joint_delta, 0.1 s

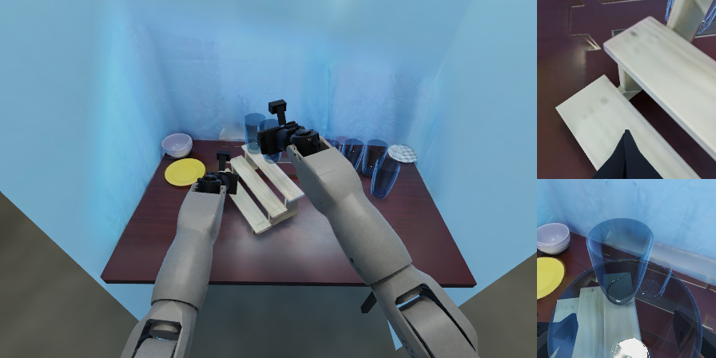R joints -37 -3 28 75 -20 -41 -2, 821 55 246, 81 40 -43, 44 -90 -1, 73. L joints 26 6 -6 -64 3 37 7, 821 202 52, 79 -12 -61, -16 -99 0, 0. Torso joints -312. Base. Head 0 45. Camera 156 62 730, 70 0 -71, 0 -100 0

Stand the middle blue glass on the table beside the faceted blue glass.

R500500500502500501500459 L500500499502499512499500 B500500500 E500501
